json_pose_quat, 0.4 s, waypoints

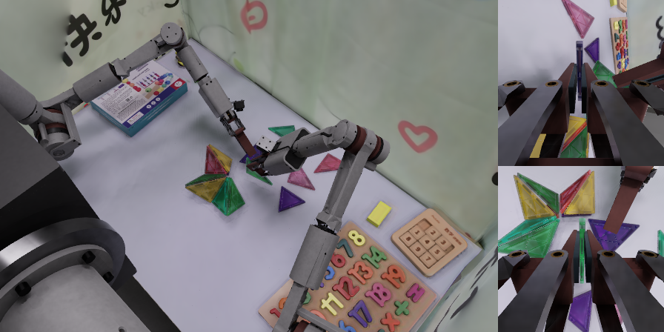R 437 -28 91, -7 57 -82, 97 22 8, 4. L 476 24 60, -9 -83 -56, -28 -52 81, 5. Camera 55 -378 892, 39 37 -84, 68 -73 -1
{"right": {"position": [0.437, -0.028, 0.091], "rotation": [0.211, -0.584, -0.753, -0.215], "gripper": 0.004}, "left": {"position": [0.476, 0.024, 0.060], "rotation": [0.469, 0.870, -0.145, 0.027], "gripper": 0.005}}

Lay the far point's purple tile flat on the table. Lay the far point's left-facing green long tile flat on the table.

{"right": {"position": [0.469, -0.038, 0.090], "rotation": [0.246, -0.834, -0.451, -0.202], "gripper": 0.000}, "left": {"position": [0.475, 0.023, 0.049], "rotation": [0.395, 0.917, -0.045, -0.019], "gripper": 0.000}}
